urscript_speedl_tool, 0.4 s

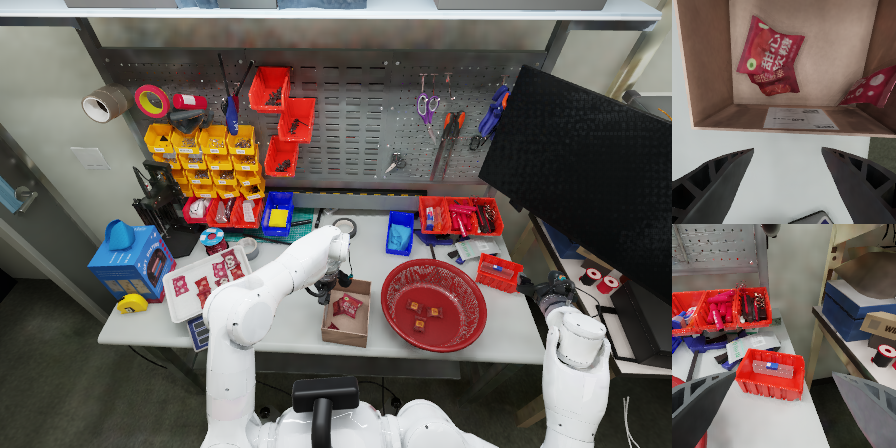R 589 860 558, 23 47 85, 97 0 -26, 77. L -60 988 578, -10 99 9, -12 8 -99, 55. Camera 1120, -1 74 67, 100 2 0

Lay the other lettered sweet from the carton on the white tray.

speedl(in_tool([0.000, 0.000, 0.000, 0.00, 0.00, 0.00]), a=5) # right
rq_move(0) # right
speedl(in_tool([0.111, -0.011, -0.004, -0.08, 0.09, 0.70]), a=5) # left
rq_move(73) # left
